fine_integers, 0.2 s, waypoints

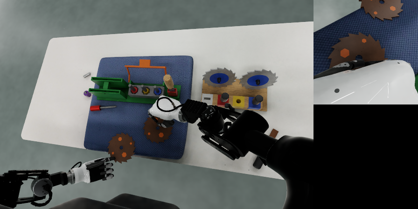R 316 19 71, -48 44 -76, 58 81 11, 0, tips -36 136 215, -32 152 203, -40 120 159, -60 125 150, -80 130 142. L 165 166 47, 64 -77 2, 2 -1 -100, 3, tips 36 135 218, 33 155 206, 41 123 159, 61 128 151, 82 135 145. Camera 228 -136 745, 22 23 -95, 14 -97 -20
31576,1896,7106,-7032,-23704,-4049,0,-3631,13583,21539,-3159,15153,20270,-3953,11991,15856,-6008,12493,15003,-8022,12988,14197,16497,16595,4716,-6391,17987,-18242,290,3625,13482,21842,3289,15543,20584,4100,12276,15926,6140,12789,15115,8185,13469,14484

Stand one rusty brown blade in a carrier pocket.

31560,1917,7100,-7031,-23699,-4054,0,-3621,13534,21567,-3158,15219,20288,-3952,11991,15854,-6008,12493,15003,-8022,12988,14197,16563,16449,6221,-6442,18024,-18273,0,3625,13482,21842,3289,15543,20584,4100,12276,15926,6139,12788,15113,8185,13469,14484
